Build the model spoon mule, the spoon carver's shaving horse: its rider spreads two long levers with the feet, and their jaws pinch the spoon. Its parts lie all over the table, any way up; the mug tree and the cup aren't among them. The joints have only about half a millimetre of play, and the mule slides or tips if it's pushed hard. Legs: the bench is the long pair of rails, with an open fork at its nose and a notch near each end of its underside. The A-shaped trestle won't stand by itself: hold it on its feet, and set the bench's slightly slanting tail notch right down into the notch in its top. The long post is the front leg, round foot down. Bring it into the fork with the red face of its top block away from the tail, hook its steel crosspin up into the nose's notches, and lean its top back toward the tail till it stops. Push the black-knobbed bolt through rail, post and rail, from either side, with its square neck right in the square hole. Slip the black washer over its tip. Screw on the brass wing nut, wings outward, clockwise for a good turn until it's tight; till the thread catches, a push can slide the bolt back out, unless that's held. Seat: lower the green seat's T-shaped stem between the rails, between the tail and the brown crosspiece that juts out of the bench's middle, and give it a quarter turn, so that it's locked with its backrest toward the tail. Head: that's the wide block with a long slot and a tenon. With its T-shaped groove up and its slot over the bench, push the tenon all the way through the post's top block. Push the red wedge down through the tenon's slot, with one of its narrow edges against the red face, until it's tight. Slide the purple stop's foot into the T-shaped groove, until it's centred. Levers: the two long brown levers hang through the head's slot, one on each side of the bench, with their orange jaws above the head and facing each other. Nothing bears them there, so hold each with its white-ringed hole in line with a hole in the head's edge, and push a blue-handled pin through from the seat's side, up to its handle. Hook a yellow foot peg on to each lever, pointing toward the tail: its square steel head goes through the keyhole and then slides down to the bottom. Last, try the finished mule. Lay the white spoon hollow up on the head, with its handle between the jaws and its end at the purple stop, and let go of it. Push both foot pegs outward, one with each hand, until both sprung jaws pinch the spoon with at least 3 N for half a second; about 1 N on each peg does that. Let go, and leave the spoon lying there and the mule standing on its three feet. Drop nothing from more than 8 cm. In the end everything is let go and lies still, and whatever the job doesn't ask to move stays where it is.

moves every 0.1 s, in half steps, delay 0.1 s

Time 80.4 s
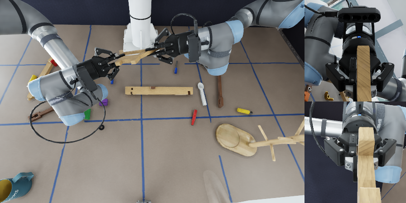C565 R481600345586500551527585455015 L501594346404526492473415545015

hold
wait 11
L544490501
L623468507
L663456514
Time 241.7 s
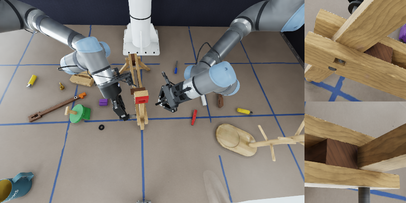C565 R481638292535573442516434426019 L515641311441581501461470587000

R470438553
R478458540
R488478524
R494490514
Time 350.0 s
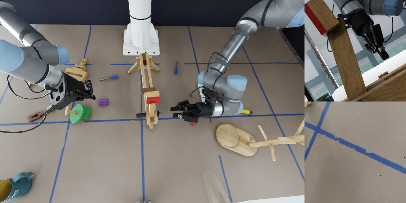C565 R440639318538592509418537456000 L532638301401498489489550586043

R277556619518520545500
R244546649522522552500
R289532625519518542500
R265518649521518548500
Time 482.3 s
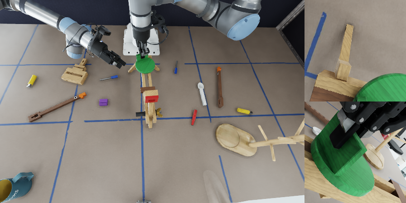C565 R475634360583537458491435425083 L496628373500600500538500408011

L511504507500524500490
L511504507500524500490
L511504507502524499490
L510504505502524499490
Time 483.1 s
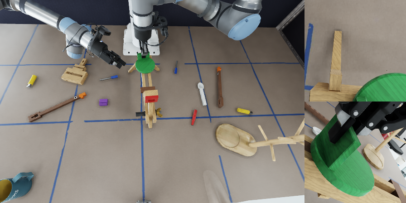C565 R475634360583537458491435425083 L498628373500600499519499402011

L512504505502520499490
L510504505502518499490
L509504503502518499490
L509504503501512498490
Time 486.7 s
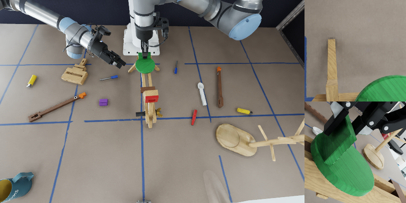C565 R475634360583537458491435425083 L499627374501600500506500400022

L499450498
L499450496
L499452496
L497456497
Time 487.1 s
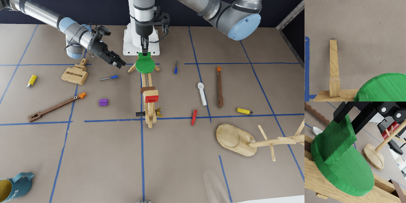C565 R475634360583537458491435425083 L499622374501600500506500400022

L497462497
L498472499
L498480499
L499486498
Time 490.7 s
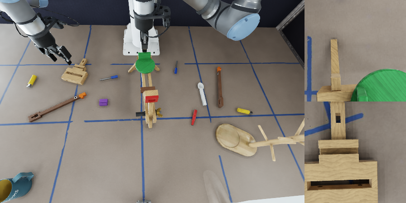C565 R394635365504600496596496474083 L499617374501600500506500400022

R474486516506496507500
R486492508
R493496504
R496498501
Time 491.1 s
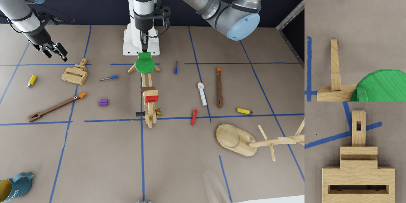C565 R390633367500600500597500476083 L499617374501600500506500400022

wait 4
R504522505
R513576523
R521646550
R526704582
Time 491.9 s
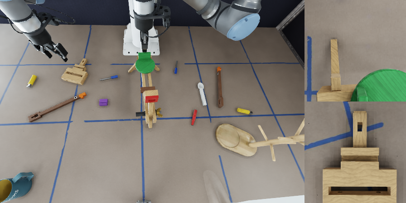C565 R390636368500600500597500476083 L499617374501600500506500400022

R524726603
R518698601
R511642578
R505588551
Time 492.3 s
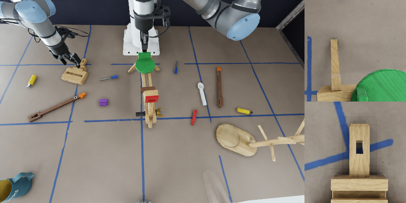C565 R393660378500600500597500476083 L499617374501600500506500400022

R502546529
R500524515
R500512506
R499506504
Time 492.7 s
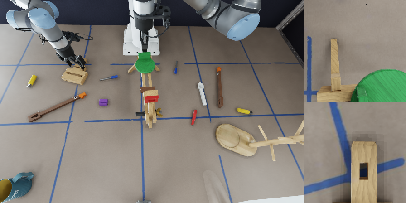C565 R394668383500600500597500476083 L499617374501600500506500400022

R499504502
hold
hold
hold
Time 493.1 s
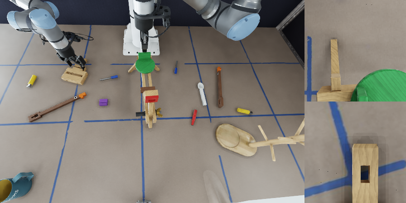C565 R393669383500600500597500476083 L499617374501600500506500400022

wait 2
R499504498
R499510498
R499518498
R502524499
R504530499
R504534501
R504530499
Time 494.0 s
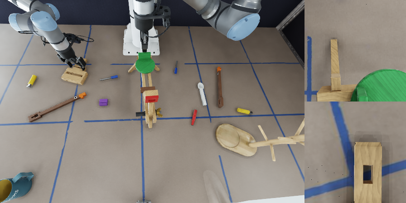C565 R393671383499600500597500476083 L499617374501600500506500400022

R504524499
R502518499
R502514501
R502510501
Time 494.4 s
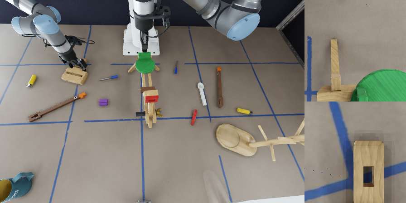C565 R393675383499600500597500476083 L499617374501600500506500400022

R502506501
R504504501499500498460
R504502499499500498460
R504500499500500500460
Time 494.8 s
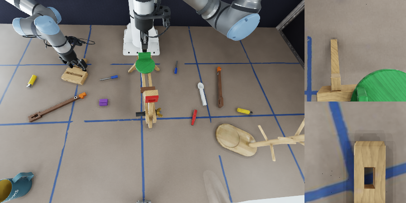C565 R393675383500600500597500476082 L499617374501600500506500400022

hold
R500500500500500500460
R500500500500500500460
R500500500500500500460
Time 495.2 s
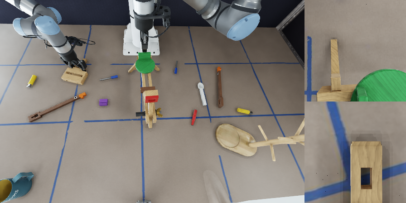C565 R393676383500600500597500476067 L499617374501600500506500400022

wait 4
R500492500
R500486500
R500476500
R498466501
R498462499
R498458499
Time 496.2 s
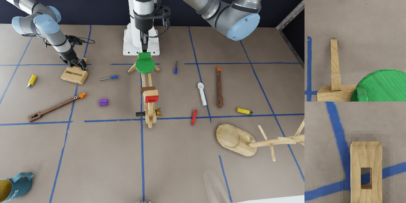C565 R394673383500600500597500476067 L499617374501600500506500400022

R498458499
R498460499
R498464499
R498470499
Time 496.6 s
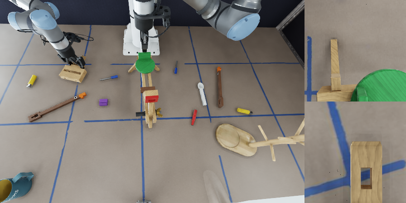C565 R394669383500600500597500476067 L499617374501600500506500400022

R498478501
R498486501
R498490501
R498494499
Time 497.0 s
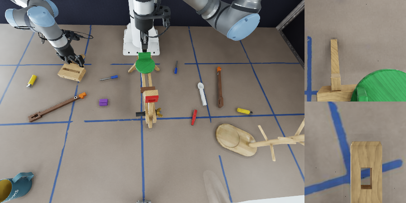C565 R394666383500600500597500476067 L499617374501600500506500400022

R498496499
R498496499
hold
hold
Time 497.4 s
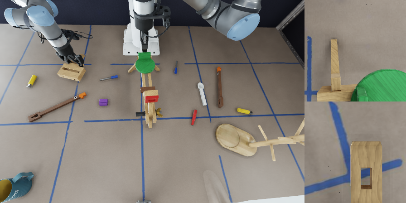C565 R394666383500600500597500476067 L499617374501600500506500400022

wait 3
L507496489497496505500
L525480465489486520500
L548456438480474537500
L572424420472464552500
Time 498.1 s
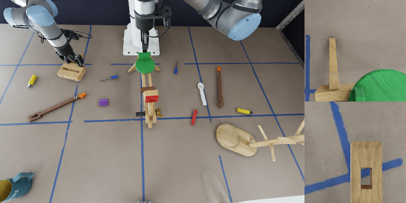C565 R393665383500600500597500476067 L500616372498600498508498400022

L582400419470460559500
L577402435474466554500
L556424456482476539500
L537450477490486524500
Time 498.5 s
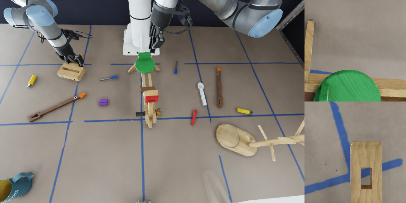C565 R393665383500600500597500476067 L508606363477596485524490403022

L519472488496492514500
L511486495498496507500
L506494498
L504498499
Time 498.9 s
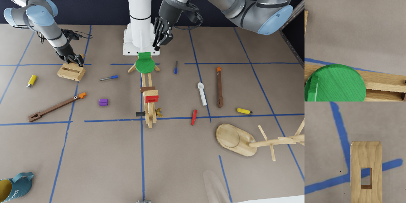C565 R393665383500600500597500476067 L511602361471594481529489405022

hold
hold
hold
hold
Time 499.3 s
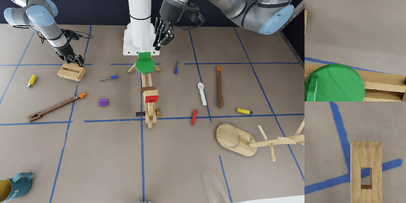C565 R393665383500600500597500476067 L512601361470593480530489405022

L499500498
L498496488497498505500
L499490475497494509500
L500484458492490517500
L504478443490488524500
L510468428488484531500
L515458418486482538500
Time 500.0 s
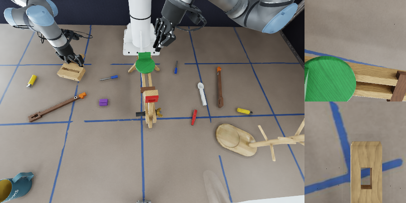C565 R393665383500600500597500476067 L512599356465591476533489406022

L524448412485482542500
L533438409483482547500
L546430409483482549500
L558422414482484551500
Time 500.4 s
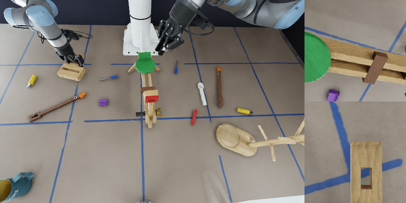C565 R393665383500600500597500476067 L514593346452582468542489410022

L568414421482484553500
L578410431482488553500
L585408443482490551500
L589408455483492549500
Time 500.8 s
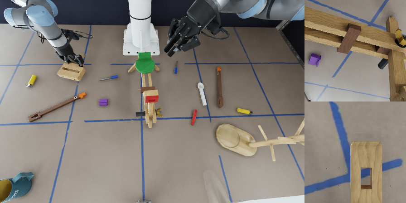C565 R393665383500600500597500476067 L522583336438567459550493414022

L592412466485494546500
L590418480485496542500
L586426487488498537500
L576436496489500533500
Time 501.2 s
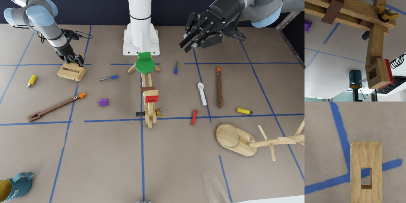C565 R393665383500600500597500476067 L531574331429552453553497416022

L565448500491500526500
L549462502495500518500
L532476501497500511500
L519488501498500507500
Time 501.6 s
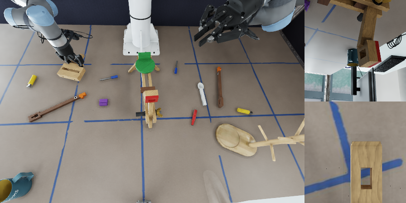C565 R393665383500600500597500476067 L540566331423540451554500416022

L509494502
L504498501
hold
hold
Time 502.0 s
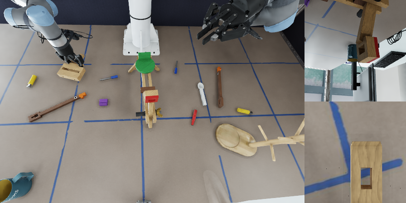C565 R393665383500600500597500476067 L542564331422538451554501416022

hold
R502502499
R509502495502506499490
R520502490502514499490
R535504483502526501490
R551504474502536501490
